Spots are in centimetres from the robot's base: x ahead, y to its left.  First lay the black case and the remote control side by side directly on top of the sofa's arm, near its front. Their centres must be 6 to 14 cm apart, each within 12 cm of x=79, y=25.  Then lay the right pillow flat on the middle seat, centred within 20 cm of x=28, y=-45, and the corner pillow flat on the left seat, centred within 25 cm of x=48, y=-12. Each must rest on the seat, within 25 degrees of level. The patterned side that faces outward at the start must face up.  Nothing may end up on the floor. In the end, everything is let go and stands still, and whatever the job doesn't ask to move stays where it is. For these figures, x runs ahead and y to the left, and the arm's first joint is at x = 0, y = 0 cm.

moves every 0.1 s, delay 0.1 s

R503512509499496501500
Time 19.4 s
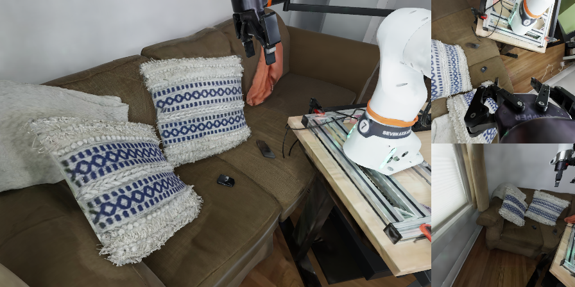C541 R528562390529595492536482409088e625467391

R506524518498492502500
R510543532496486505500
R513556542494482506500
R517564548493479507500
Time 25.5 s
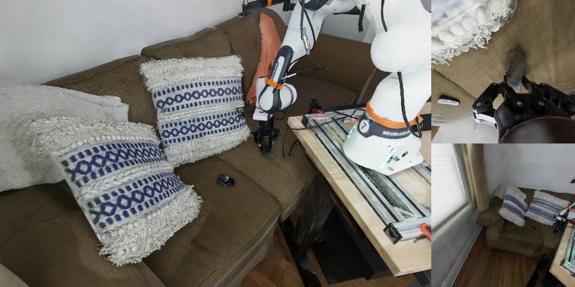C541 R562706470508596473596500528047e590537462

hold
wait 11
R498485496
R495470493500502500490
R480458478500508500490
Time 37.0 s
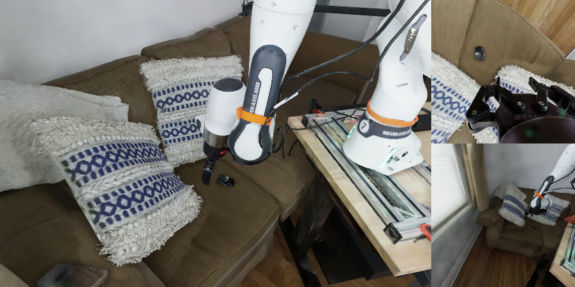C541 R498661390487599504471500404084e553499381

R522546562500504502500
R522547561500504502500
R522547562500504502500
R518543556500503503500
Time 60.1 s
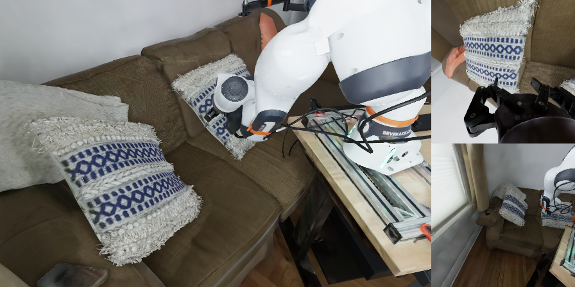C541 R504638459490567573426544450088e554526340

R500498499
hold
hold
hold
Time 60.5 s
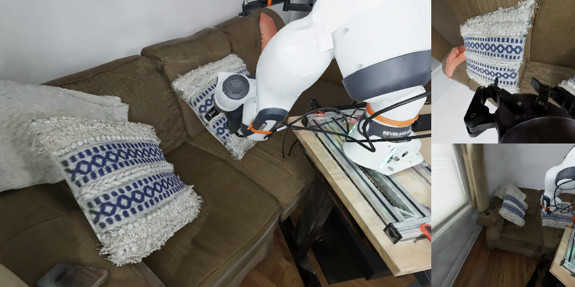C541 R505638458490567573426544449088e554525339

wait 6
R494511504503503498500
R489521508507506495500
R480537513512511492500
R472549516516515490500
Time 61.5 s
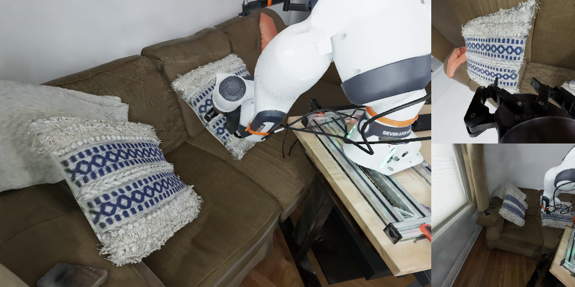C541 R504641459496567574426548453088e554532338

R466557521521517489500
R464561525524517488500
R468558532525515488500
R474555538524514488500e481593553
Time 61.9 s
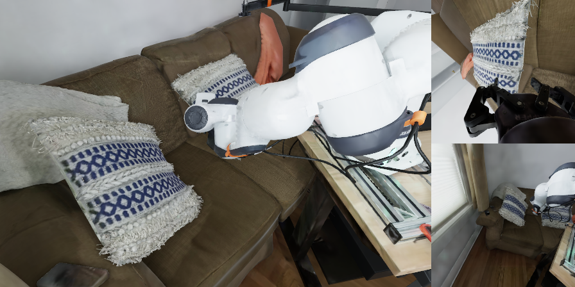C541 R496656461518555582427563474088e552553339

R485544543520512490500e479567559
R494533545517510493500
R500522541512509495500
R504514535511508496500e483516548
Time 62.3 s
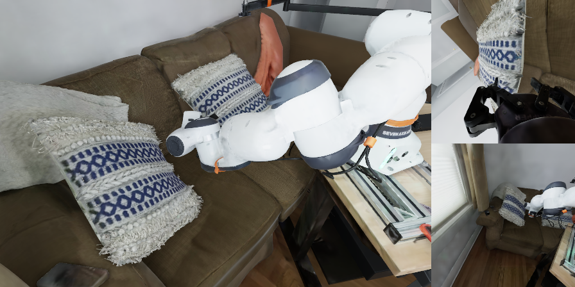C541 R494667472531540586432573491088e548570351

R506511529510507496500
R508511525509507497500
R507511516507505498500
R505509510506503499500
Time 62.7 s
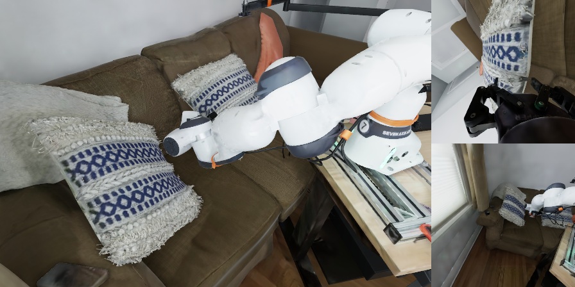C541 R496668480538533586434575499088e544573360

R503507504505502500500
R503506500505501500500
R504505500504501500500
R505505501504501500500
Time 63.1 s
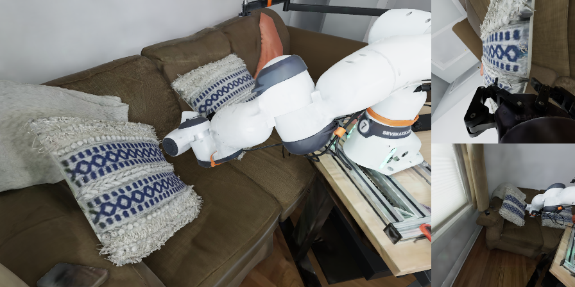C541 R495669480538532587435576501088e543574363

R504505502503501500460
R503504503502501500460
R501502502501501500460
R500500501501500500460
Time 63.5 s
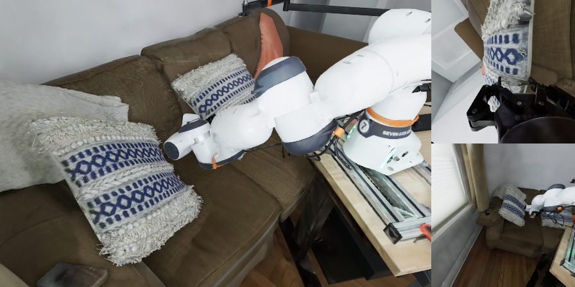C541 R497670481539529587435576504065e543575364

R499500500500500500460
R499501502499499501460
R499501502499499501460
R499501502499499501460
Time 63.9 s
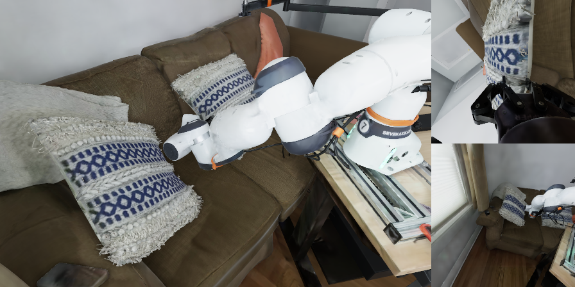C541 R497670480540529587435576505054e543575364

R499501502499499501460
R499501502
R499501502
R499501502
R499501502
R499501502
R499501502
R499501502
R499501502
R499501502
R499501502
R499501502
R499501502
R499501502
R499501502
R499501502
R499501502
R499501502
R504493498496499497490
R508485493492499494490
R518481486489499489490e491455488
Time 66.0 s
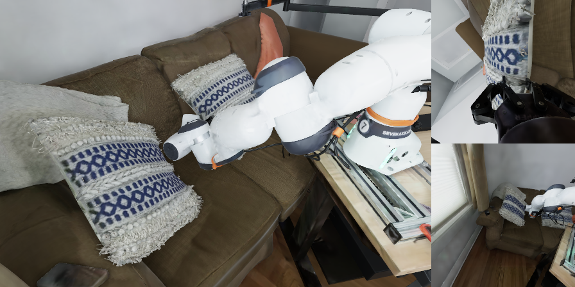C541 R497669480539529587435576504054e543573364

R527478479486498484490e491443485
R537483472485497480490
R543490465484497478490
R547497461484496478490
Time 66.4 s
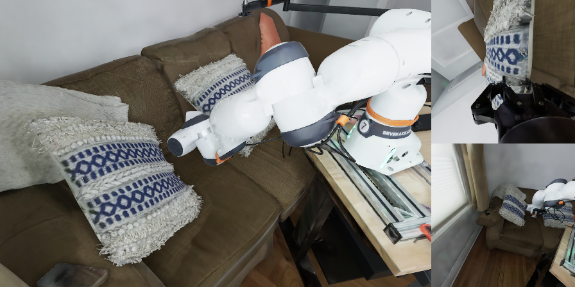C541 R505667478542533585443582497053e542565361

R548501458485494478490
R548502458486493478490e504463478
R547500460487493478490e504465480
R546498463487493478490
